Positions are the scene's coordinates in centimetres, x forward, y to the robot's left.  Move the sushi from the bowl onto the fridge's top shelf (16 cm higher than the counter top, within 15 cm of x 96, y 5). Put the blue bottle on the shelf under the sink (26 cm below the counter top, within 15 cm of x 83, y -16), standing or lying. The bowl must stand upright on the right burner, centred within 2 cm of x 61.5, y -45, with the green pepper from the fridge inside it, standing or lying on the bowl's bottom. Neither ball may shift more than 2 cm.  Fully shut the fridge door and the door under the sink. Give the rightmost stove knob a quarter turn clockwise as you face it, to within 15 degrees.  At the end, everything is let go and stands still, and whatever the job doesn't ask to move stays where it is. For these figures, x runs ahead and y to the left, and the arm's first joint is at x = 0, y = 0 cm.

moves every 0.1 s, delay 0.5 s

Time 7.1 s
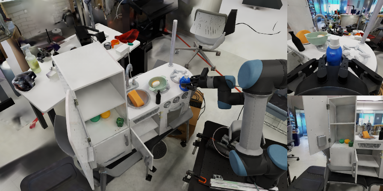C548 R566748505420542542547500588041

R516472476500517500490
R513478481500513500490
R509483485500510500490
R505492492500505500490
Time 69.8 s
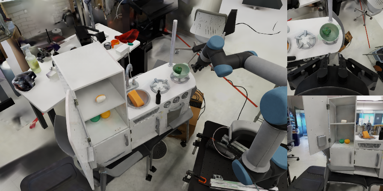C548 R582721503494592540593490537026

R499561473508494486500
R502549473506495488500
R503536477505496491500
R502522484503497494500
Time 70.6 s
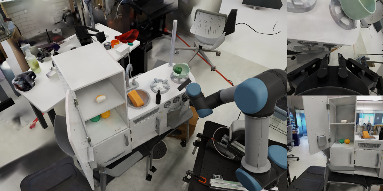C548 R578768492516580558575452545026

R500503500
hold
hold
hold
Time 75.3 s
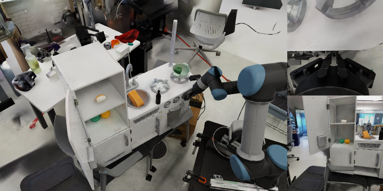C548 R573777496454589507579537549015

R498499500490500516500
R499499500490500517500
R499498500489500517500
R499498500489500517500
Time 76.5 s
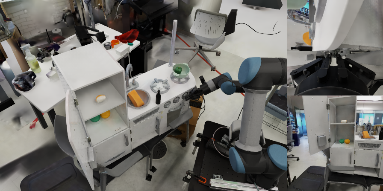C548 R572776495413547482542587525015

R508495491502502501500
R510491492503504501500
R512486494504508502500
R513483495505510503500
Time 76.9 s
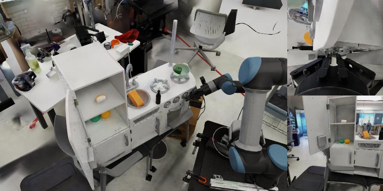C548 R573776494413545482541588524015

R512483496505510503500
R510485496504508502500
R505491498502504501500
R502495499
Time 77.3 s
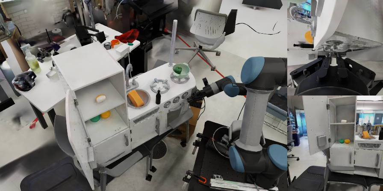C548 R576775491412545485541588525015

R500498501
hold
hold
hold
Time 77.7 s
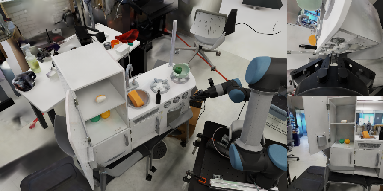C548 R580770489410543496541588524015

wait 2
R496491490504501499500
R493484480507501498500
R488472465511501496515
R485467459512501495515
R483462453514502494515
R482462452514502495500
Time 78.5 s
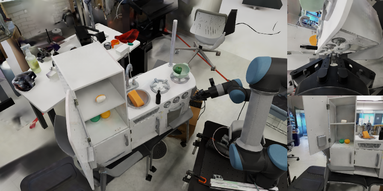C548 R580769489409542498541588525015

R483462452515502495512
R482462452515501495512
R483461452515502494511
R482461451514502494500
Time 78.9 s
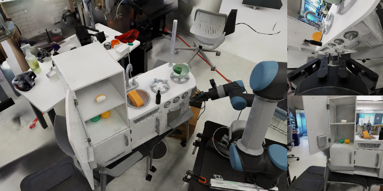C548 R576759477412546506545582536028

R483462451515502494512
R483462451515501494512
R483462452515502494512
R483461452514502495500
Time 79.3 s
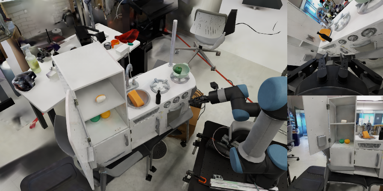C548 R569745460415550517551570549041

R482462451514502495512
R483462451515501495512
R483462451515502494512
R483460452515502494500
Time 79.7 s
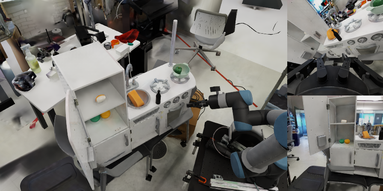C548 R564732445419552527557558559052

R482460452515502494512
R482460453515502495512
R483460453515502495512
R483460452515502495500
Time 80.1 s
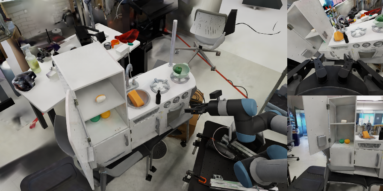C548 R557717425424551540562540568065

R483463454514501495507
R483466457513501495507
R487474467510501496507
R490480475507501496500
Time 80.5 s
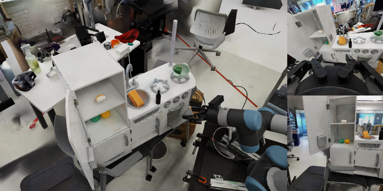C548 R550702407429547552566522572077

R495491488503501498500
R497497495
R499502500
R499502500
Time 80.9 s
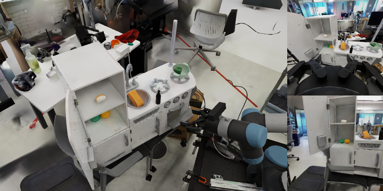C548 R545688391432541561568505573084

R499502500
R499502500
hold
hold
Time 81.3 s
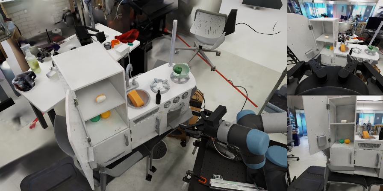C548 R543684387434540563569500572085

hold
R496498500
R487494501
R473489501500501500500
R458484500500503500500
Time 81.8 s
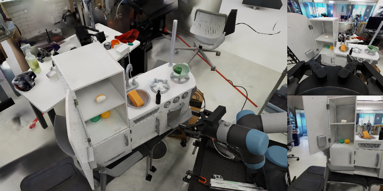C548 R543685387434540563569500572085

R443482497501504500500
R431482494501504500500
R422485490501504500500
R415490484501504501500
R410497478501504501500
R408505471501504502500
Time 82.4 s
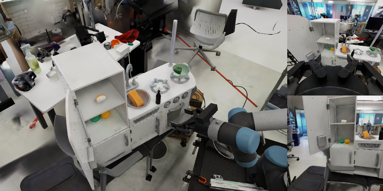C548 R532681387435540565571500571085

R410513466502504502500
R415521460502504502500
R423528457503504502500
R431532455502504502500
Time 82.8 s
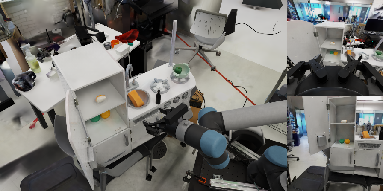C548 R503676383438539568574499567085

R442534457503503502500
R452534460502502502500
R464531465502502502500
R474525473
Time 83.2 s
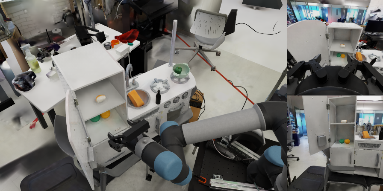C548 R471681370441536572577500563085

R485516483
R494507493
R499502498
hold
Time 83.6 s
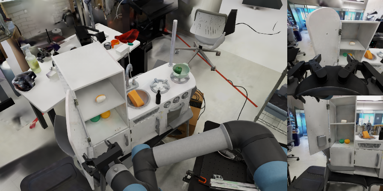C548 R451693355443532576580500560085

hold
hold
R496500504
R492500509
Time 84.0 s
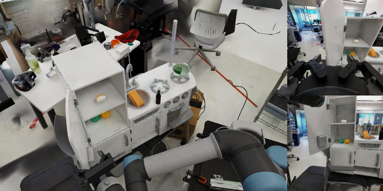C548 R445698350443531576580500559085

R489501513
R490501514
R492501511
R493500512
R493501513501501500500
R492501516
R492501516
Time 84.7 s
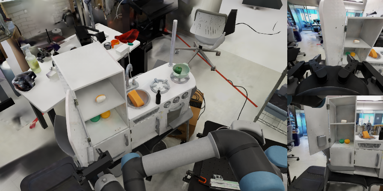C548 R443698352443531576580500559085

R492501517
R493501516
R494501513
R502501509
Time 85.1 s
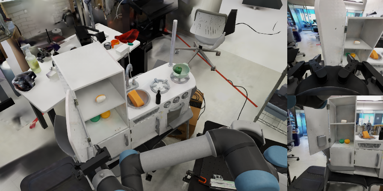C548 R441698356444531577581500559085

R509501507
R515500506
R516498506
R517497505
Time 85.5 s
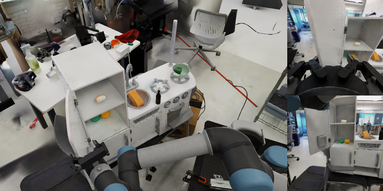C548 R438698362444531577581500559085

R517496506
R517496506
R516496506
R515496506
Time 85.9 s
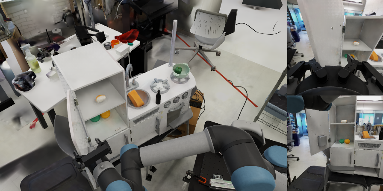C548 R440699364444531577581499559085

R515495507
R516495508
R516495508
R516496508
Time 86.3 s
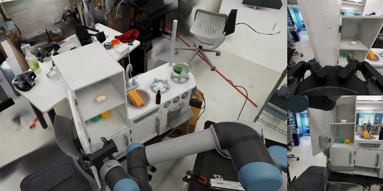C548 R447699366444531577581499559085

R516496508
R517496509
R515496508
R514496509
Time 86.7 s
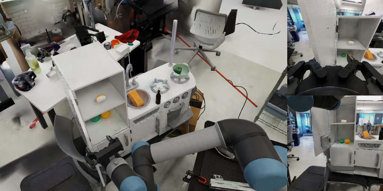C548 R452699368444531577581499559085

R514496510
R515496511
R515496511
R514496511
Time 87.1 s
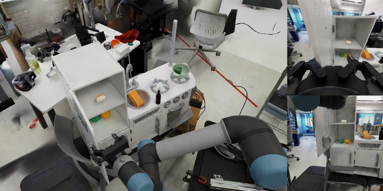C548 R458699370444531577581499559085

R514496511
R514496511
R514496510
R513496511
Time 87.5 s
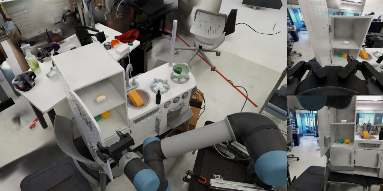C548 R462699373444531577581499559085

R512496512
R512496514
R512496514
R512496514
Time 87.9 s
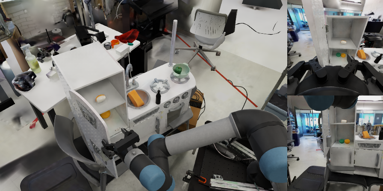C548 R467699377444531577581499559085

R512497514
R513497513
R512497512
R510496513
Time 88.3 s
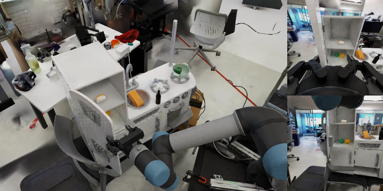C548 R471699381444531577581499559085

R509496515
R509497516
R509497516
R508497516
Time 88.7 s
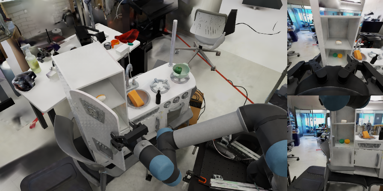C548 R475699386444531577581499559085

R508496516
R509497516
R509497514
R507497515
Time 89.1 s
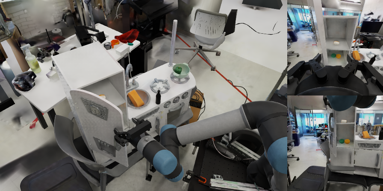C548 R478699391444531577581499559085

R505496515
R504496517
R504497517
R504497517
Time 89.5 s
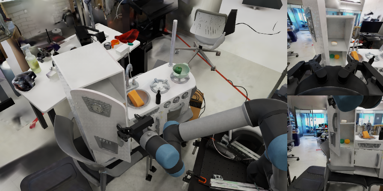C548 R481699396444531577581499559085

R504497517
R504497517
R504497516
R503497516
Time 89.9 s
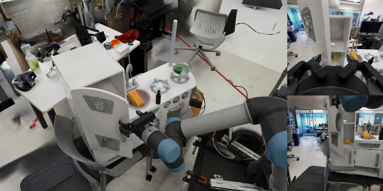C548 R482699401444531577581499559085

R501496516
R500497517
R500497517
R500498517
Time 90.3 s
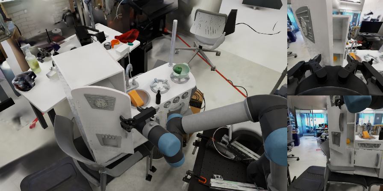C548 R483699407444531577581499559085

R499498517
R498498517
R498499516
R497499516
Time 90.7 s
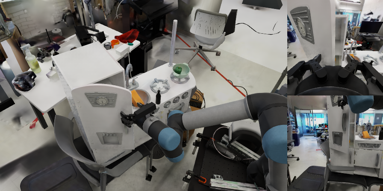C548 R483699413444531577581500559085

R496500516
R495499517
R495500517
R495499517
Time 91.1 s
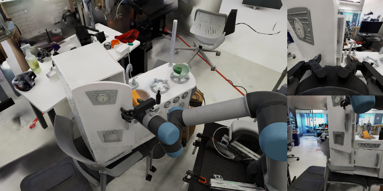C548 R483698419444531577581500559085

R495500516
R495500515
R496501510
R496500509
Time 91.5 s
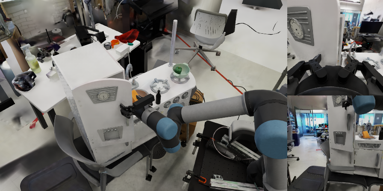C548 R482698424444531577581500559085

R496500509
R495500511
R495501510
R496501509
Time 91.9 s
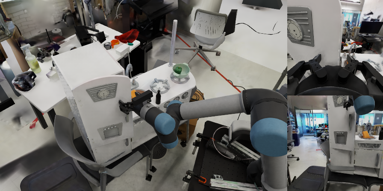C548 R480698430444531577581500559085

R496501508
R497500506
R497500506
R497500506
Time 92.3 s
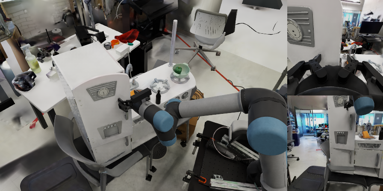C548 R479698433444531577581500559085

R497501506
R497501505
R498501505
R498500505
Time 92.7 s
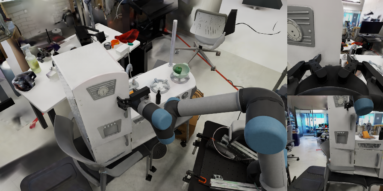C548 R478698435444531577581500559085

R498500504
R498501504
R498501504
R498501504
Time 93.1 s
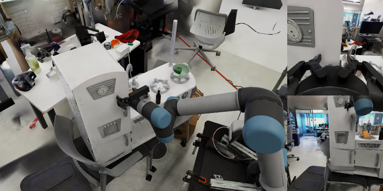C548 R477698436444531577581500559085

R498500503
R498500503
R498500504
R498501504
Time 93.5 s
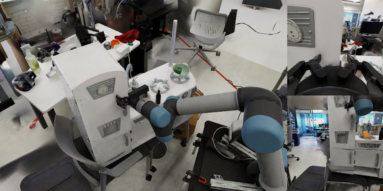C548 R476698438444531577581500559085

R498501504
R498501503
R498500504
R498501503
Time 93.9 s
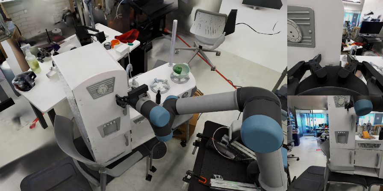C548 R476698438444531577581500559085

R499501503
hold
hold
hold
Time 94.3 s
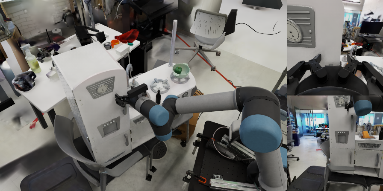C548 R475698439444531577581500559085

hold
R499500501
R499500501
R499500502
R499500502
R499500502
R499500502
R499500502
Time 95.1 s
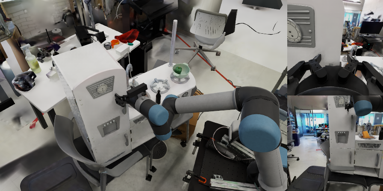C548 R475698440444531577581500559085

R499500502
R499499502
R499499502
R499499503
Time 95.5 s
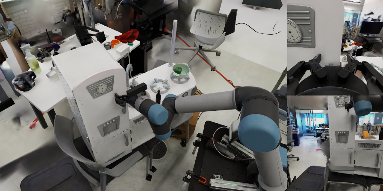C548 R474698441444531577581500559085

R499499503
R500500500
R500500500
hold
hold
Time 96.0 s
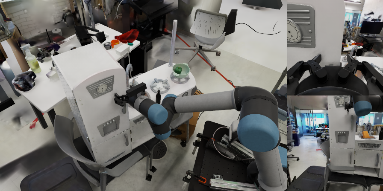C548 R474698441444531577581500559085

R506492492
R511484484
R520473476
R525468474
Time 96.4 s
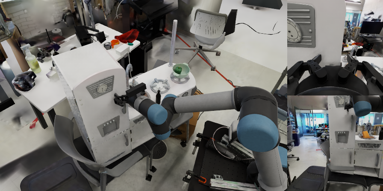C548 R473698441444531577581500559085

R524471477
R519477482
R510487491
R506493495
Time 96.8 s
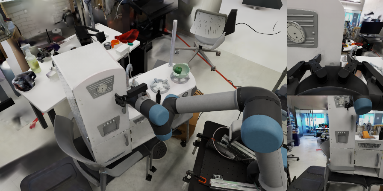C548 R476696438444531577581499559084

R502498498
R502498498
R501497499
R501497499
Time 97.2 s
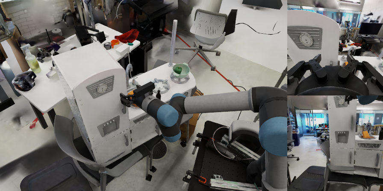C548 R483687431444531577581499559085

R501498499
hold
hold
hold
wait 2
